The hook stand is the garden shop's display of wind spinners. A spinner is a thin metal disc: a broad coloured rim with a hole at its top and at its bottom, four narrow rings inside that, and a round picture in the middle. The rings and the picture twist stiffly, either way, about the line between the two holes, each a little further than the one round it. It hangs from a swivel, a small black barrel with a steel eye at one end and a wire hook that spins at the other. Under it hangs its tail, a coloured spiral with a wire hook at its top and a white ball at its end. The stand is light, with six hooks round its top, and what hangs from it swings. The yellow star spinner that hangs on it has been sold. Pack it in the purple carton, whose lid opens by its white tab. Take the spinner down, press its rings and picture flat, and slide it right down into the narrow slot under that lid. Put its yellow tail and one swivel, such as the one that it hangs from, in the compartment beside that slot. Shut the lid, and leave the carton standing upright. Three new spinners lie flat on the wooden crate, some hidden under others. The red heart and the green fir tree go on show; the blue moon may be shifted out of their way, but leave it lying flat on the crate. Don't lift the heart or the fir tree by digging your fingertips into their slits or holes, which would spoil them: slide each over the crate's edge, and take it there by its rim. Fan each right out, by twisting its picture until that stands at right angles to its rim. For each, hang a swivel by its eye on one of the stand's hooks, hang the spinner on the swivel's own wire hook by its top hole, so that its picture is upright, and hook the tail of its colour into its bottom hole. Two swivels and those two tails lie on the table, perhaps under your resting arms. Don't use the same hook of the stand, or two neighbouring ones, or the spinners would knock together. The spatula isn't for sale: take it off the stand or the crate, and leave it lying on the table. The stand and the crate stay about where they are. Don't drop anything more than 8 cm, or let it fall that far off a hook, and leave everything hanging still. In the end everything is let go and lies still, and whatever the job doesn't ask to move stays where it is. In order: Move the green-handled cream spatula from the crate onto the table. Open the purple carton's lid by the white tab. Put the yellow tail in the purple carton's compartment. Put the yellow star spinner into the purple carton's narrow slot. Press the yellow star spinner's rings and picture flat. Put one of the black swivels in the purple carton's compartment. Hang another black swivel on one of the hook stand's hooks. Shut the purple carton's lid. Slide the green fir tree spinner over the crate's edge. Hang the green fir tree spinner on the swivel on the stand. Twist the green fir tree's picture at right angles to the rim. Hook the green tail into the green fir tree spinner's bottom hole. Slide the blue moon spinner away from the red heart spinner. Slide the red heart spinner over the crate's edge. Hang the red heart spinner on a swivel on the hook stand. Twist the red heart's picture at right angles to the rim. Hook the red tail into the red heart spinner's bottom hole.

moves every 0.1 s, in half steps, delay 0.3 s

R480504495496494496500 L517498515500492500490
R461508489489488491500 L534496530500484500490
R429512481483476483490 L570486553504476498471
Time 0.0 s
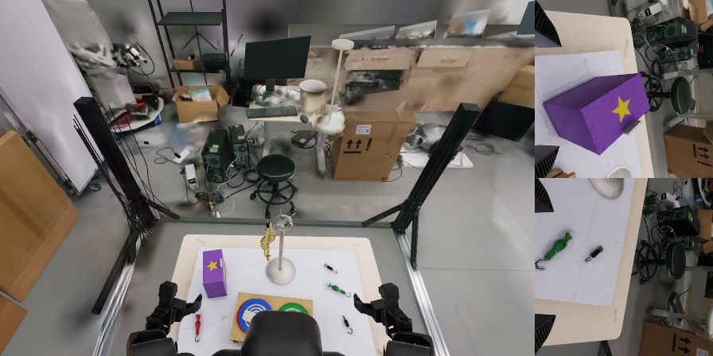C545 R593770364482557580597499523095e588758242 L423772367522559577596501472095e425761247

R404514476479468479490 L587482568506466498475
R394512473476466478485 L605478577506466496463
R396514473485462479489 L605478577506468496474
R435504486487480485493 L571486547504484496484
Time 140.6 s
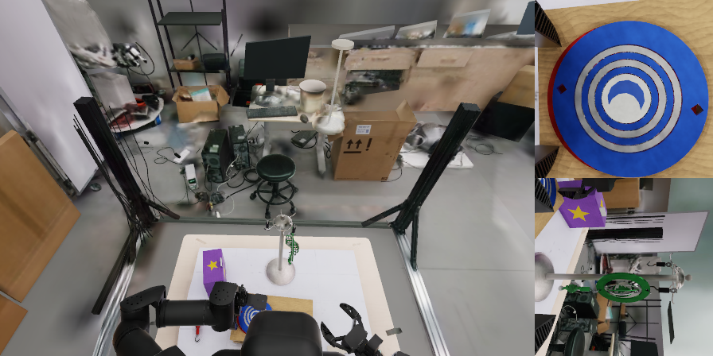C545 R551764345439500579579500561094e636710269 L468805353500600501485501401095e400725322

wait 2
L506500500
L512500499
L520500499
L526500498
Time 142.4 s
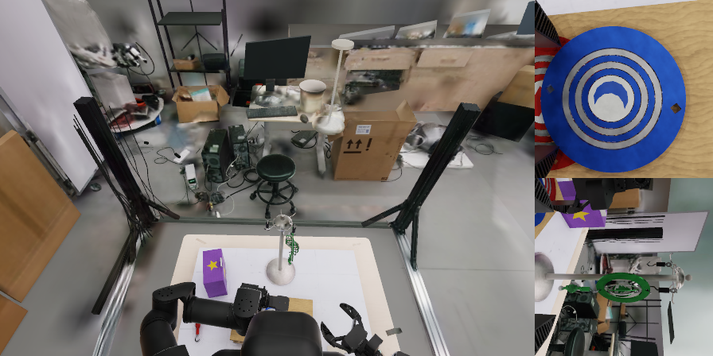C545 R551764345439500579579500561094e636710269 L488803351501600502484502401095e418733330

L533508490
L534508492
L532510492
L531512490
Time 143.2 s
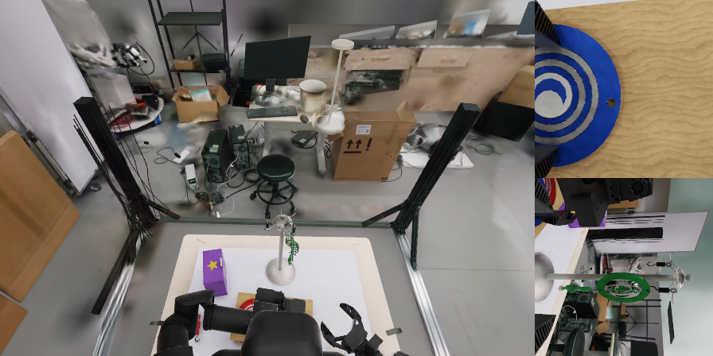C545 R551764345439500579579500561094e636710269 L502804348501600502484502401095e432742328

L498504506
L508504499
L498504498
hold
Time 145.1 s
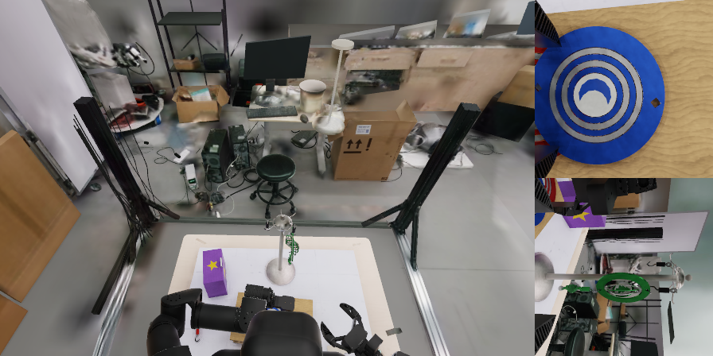C545 R551764345439500579579500561094e636710269 L491802349500600500485500401095e422738328

L490500503
L490506501
L488508499e492492501
L490506499e492490503
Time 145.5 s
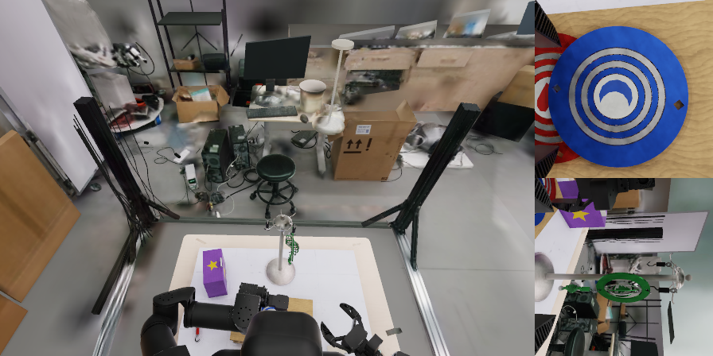C545 R551764345439500579579500561094e636710269 L486802350500600500486500401095e417736327

L492500505
L494504502
L496508500
L496506500
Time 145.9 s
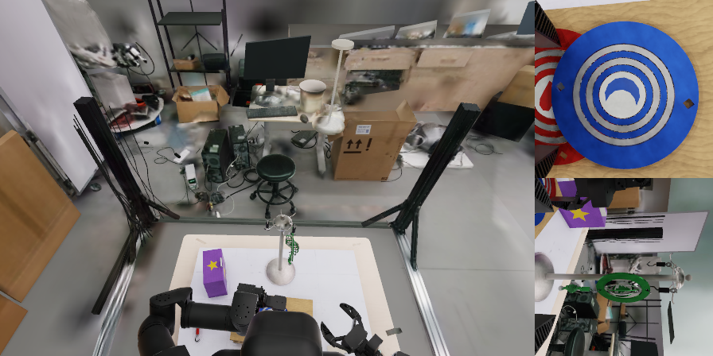C545 R551764345439500579579500561094e636710269 L484803350500600500486500401095e415735327

hold
hold
hold
hold
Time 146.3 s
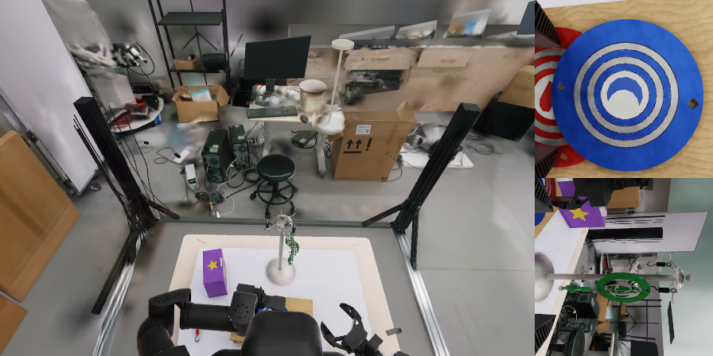C545 R551764345439500579579500561094e636710269 L484804350500600500485500401095e415736326

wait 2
L500502500
L500506500
L504506498
L508504497
L516502497
L520502495
L526500494
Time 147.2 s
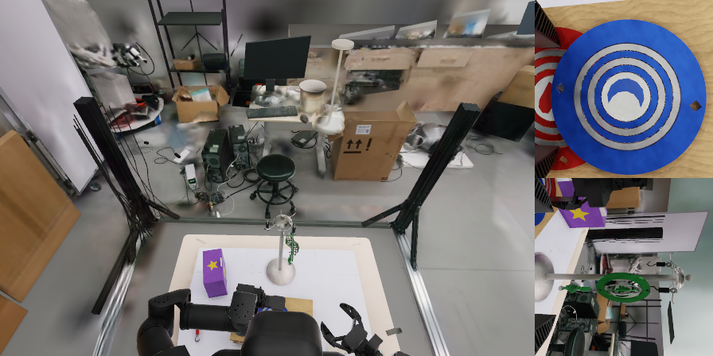C545 R551764345439500579579500561094e636710269 L484805351500600500486500401095e415736326

L528496494
L532496494
L532498496
L532502494
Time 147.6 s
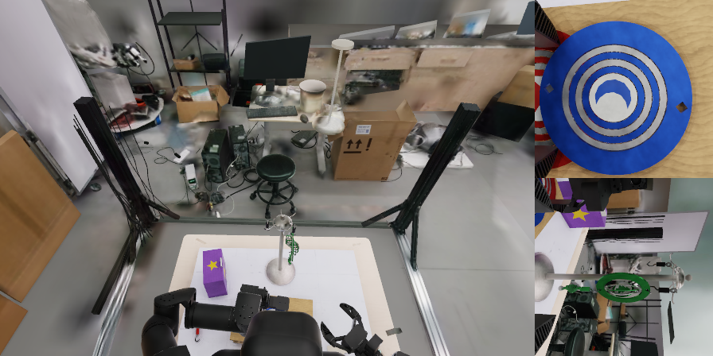C545 R551764345439500579579500561094e636710269 L488805350500600500486500401095e419737327

L532504492
L532504492
L530504494
L528506494
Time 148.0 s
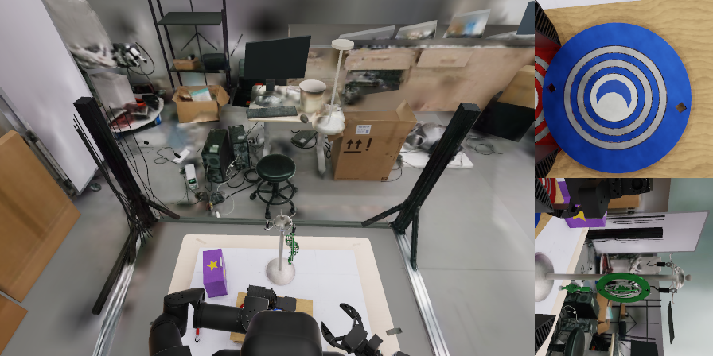C545 R551764345439500579579500561094e636710269 L494805349500600500486500401095e425739328

L526508494
L526506494
L526504492
L526500494
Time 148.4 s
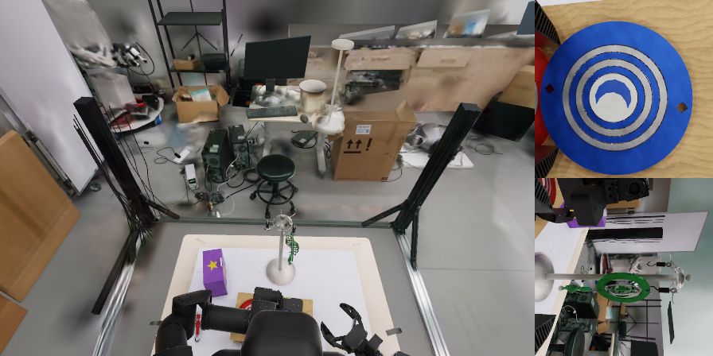C545 R551764345439500579579500561094e636710269 L500805348500600500486500401095e431742328

L522500495
L520500495
L516500495
L516500495
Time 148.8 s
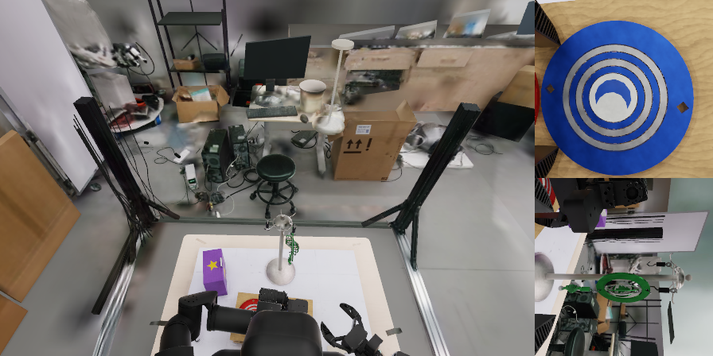C545 R551764345439500579579500561094e636710269 L504806348500600500485500401095e435743328

L516502495
L512502493
L510502493
L510502493498500500500
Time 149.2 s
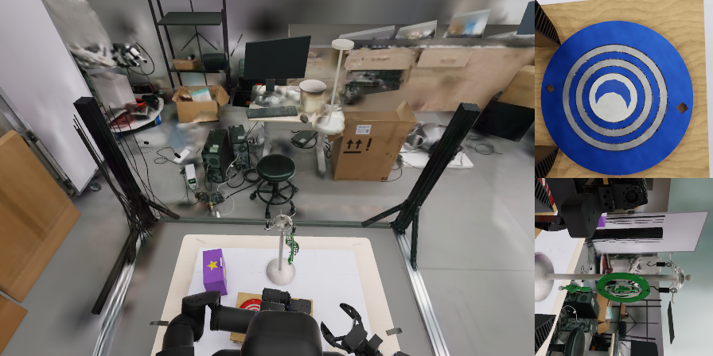C545 R551764345439500579579500561094e636710269 L507806348501600500485500401095e438744328

L506500494
L504498496
L502498496
L502498496
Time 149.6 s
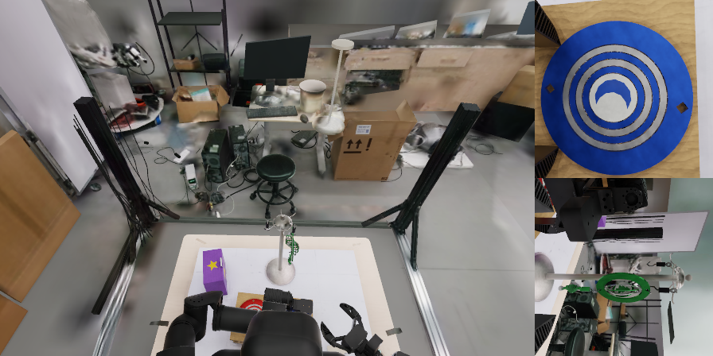C545 R551764345439500579579500561094e636710269 L509806348501600500485500401095e439744328

L502498496
L502498496
L502498496
L500500500
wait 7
L494500502499494492500
L486498503499490484500
L476500504499484482500
L474500504499480480500
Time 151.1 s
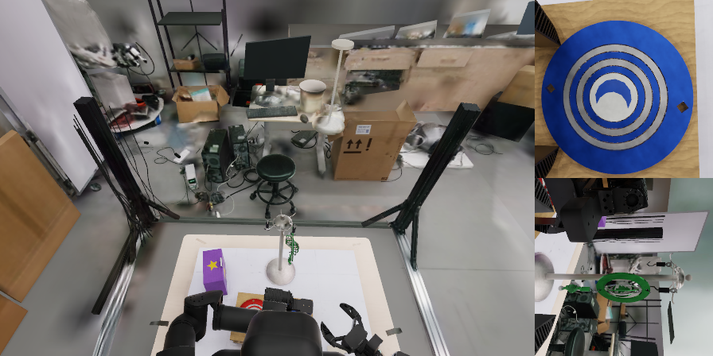C545 R551764345439500579579500561094e636710269 L509806348502600499485499401095e438744328

L476502506499482480500
L478502507499482482500e459524453
L478502505499484490500e472510474
L476502504500488498500
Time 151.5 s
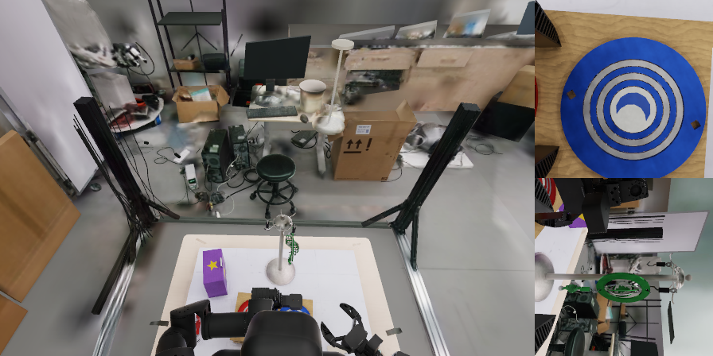C545 R551764345439500579579500561094e636710269 L505806350515599500496501400095e430749320

L474502502500490500500
L470504502500492500500
L466506502500492500500
L466504500500490500500
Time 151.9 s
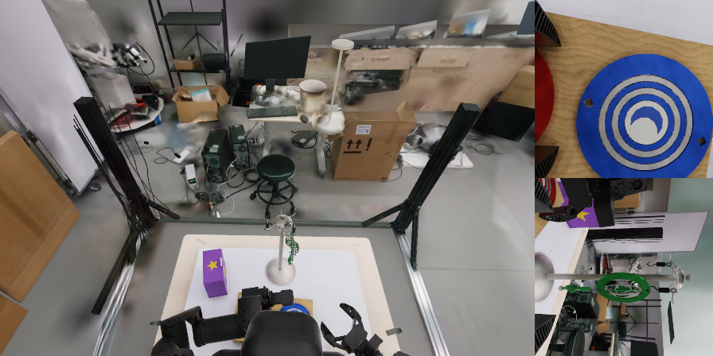C545 R551764345439500579579500561094e636710269 L501806351521598502506501400095e425752315

L462506499498490502500e477500483
L460506501498490502500
L468504500500492500500
L470502498500492500500
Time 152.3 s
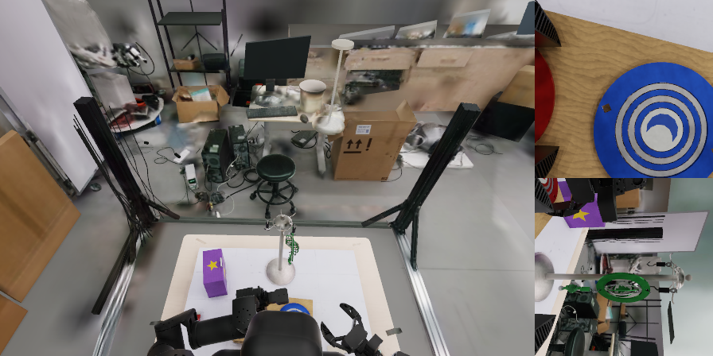C545 R551764345439500579579500561094e636710269 L496806351521598503511501401095e421752313

L476502498500494500500
L486504499
L488504499500496500500
L484502499
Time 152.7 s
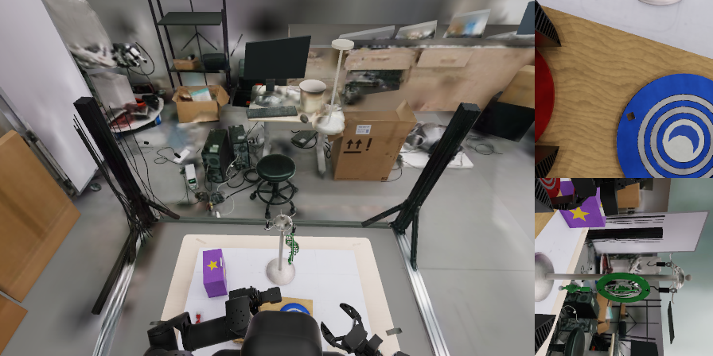C545 R551764345439500579579500561094e636710269 L490806351521598504516501401095e417752310

L482502497498496502500
L482502497498494502500
L486504499
L490504499
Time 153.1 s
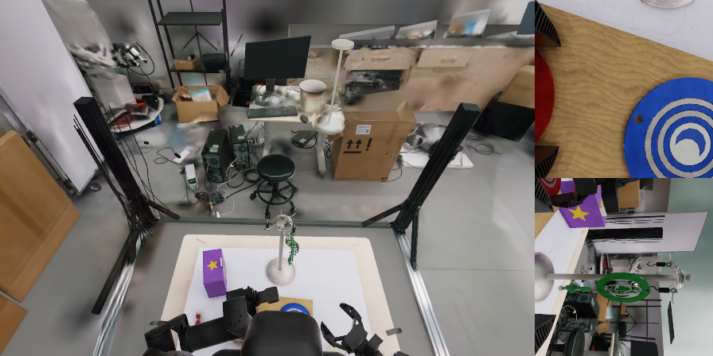C545 R551764345439500579579500561094e636710269 L488805351521598504518500402095e416752308

L492504499
L492504499
L494502498
L500500500
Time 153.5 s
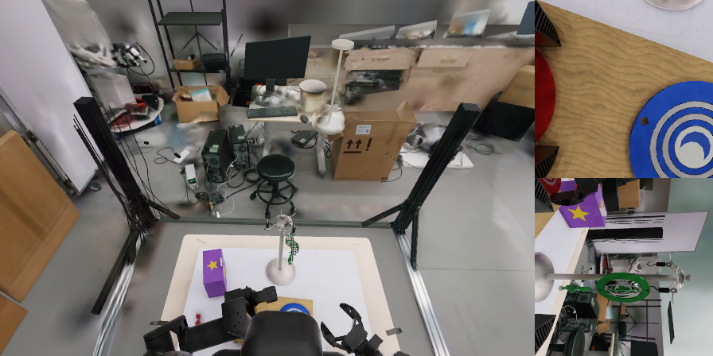C545 R551764345439500579579500561094e636710269 L487805351521598504519500402095e416752307

hold
hold
hold
hold
hold
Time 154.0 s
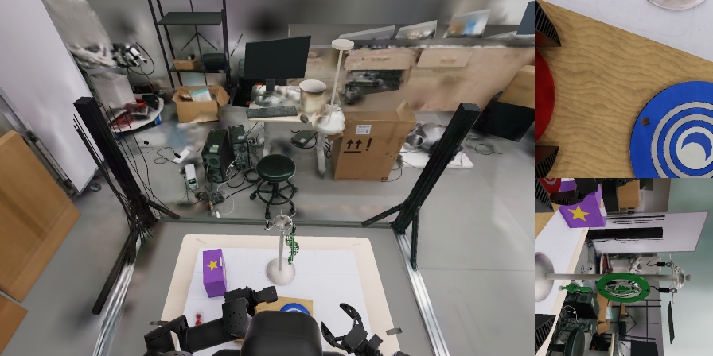C545 R551764345439500579579500561094e636710269 L487805351520598504520500402095e416752307

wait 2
L500486500506504498500
L502472502510506495500
L490456497524512492494
L480446493533516488494
L460454477539522485483
L444462472545524483486
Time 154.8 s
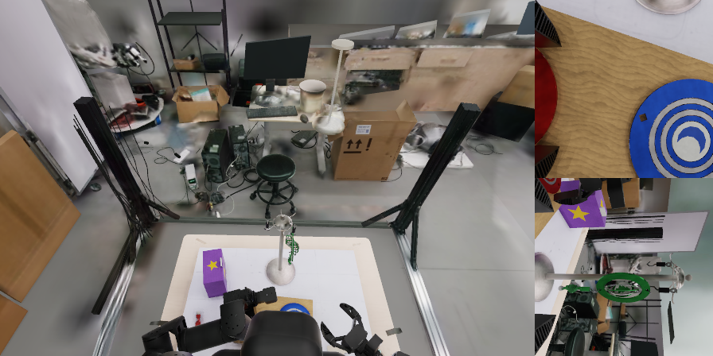C545 R551764345439500579579500561094e636710269 L486802352523597510516506402094e412752304

L435466464545524483478
L434464466545524485484
L434472466545524487478
L434478466547526485484e455352369
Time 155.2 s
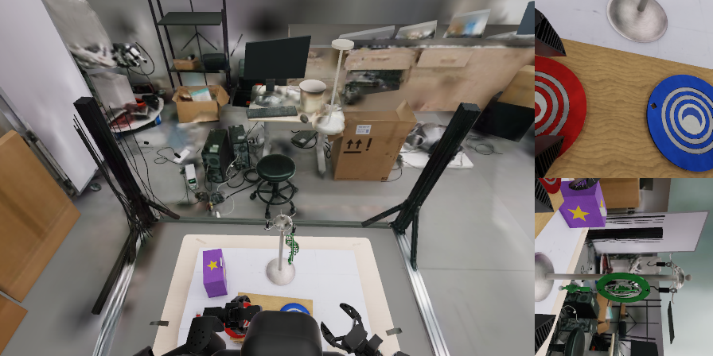C545 R551764345439500579579500561094e636710269 L479792350537586535503537407078e395745279

L435486462553530482481e493392366
L423498457555530482487e507420387
L419516453555532484487e506446437
L425528455553530484492e499476486
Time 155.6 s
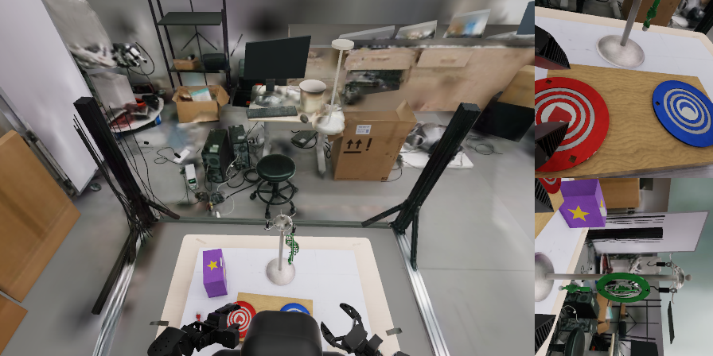C545 R551764345439500579579500561094e636710269 L470785347552567553495565424054e380721256

L435542464547526485490
L450544475543524487493
L459542483545524487490
L463542484547524485493
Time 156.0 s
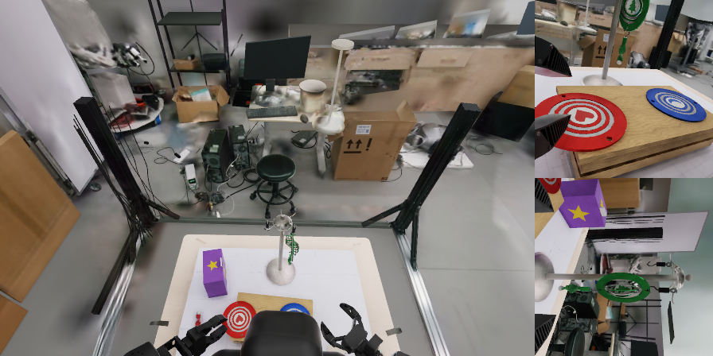C545 R551764345439500579579500561094e636710269 L457786340572534561493590458039e380714246

L480542495535520490493
L495538508526514492500
L511522517516506495500
L517516521
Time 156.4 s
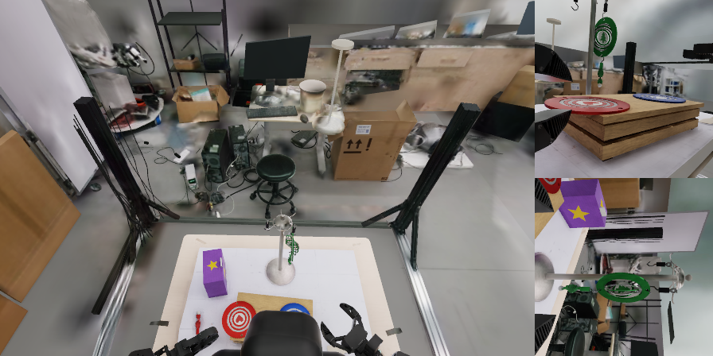C545 R551764345439500579579500561094e636710269 L449794334584506553498600491029e381723256

L513504511
L504500502
hold
hold
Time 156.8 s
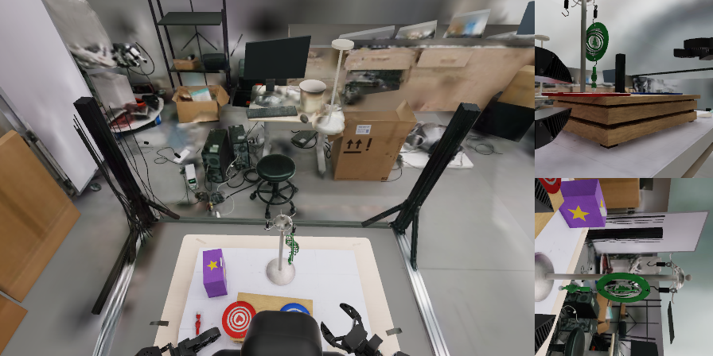C545 R551764345439500579579500561094e636710269 L451799337586499550500600501027e385733259

L506498504
L514498507
L525496514500500498495
L531496520500500498495
L527494518500500498495
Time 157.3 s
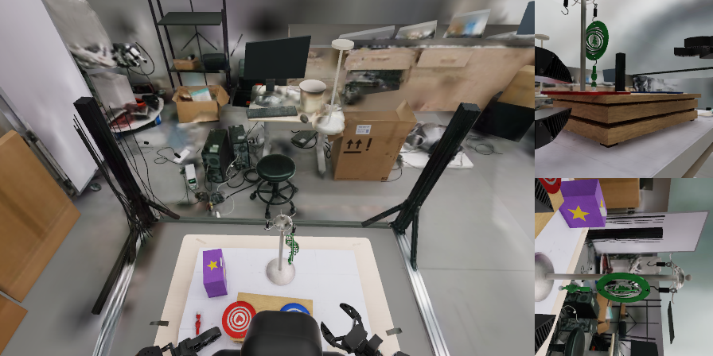C545 R551764345439500579579500561094e636710269 L452800337586500550500600500027e386734260

L521492513
L513494507502502498478
L506496504502502498479
L500498502500500500487
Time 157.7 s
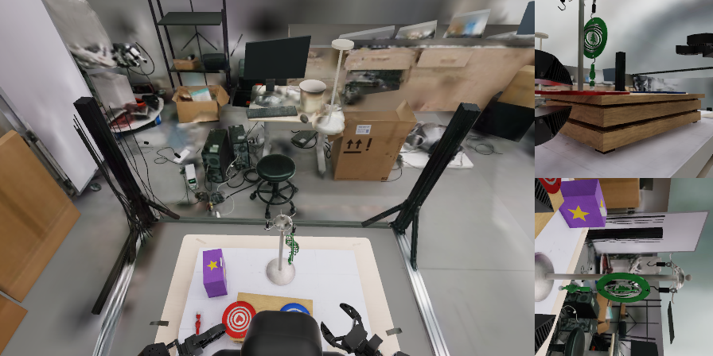C545 R551764345439500579579500561094e636710269 L457800341586500550500600500022e387736260

hold
hold
hold
hold
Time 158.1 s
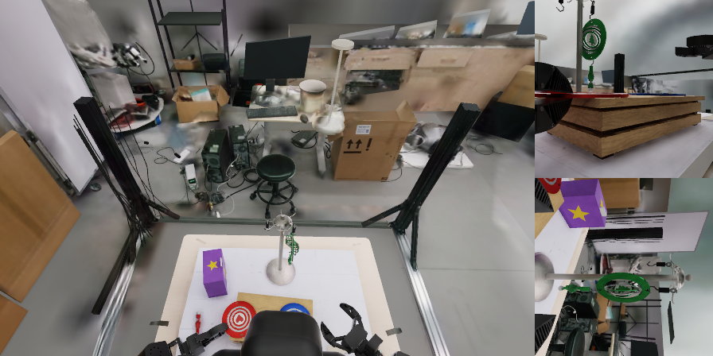C545 R551764345439500579579500561094e636710269 L458799341587499550501600500004e387737261

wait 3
L500486500
L500472500
L502450502498500496497
L504438502496498496497
L514442503483496491497
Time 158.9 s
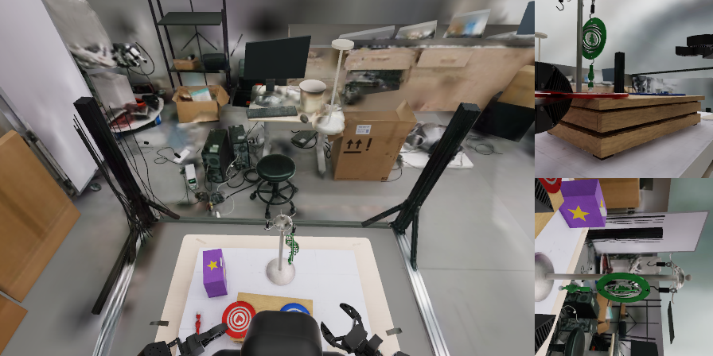C545 R551764345439500579579500561094e636710269 L458798341587500550500600500004e386735260

L522450505469494484497
L527458508461492481497
L529462512458490479497
R476500508 L531464510458490477497
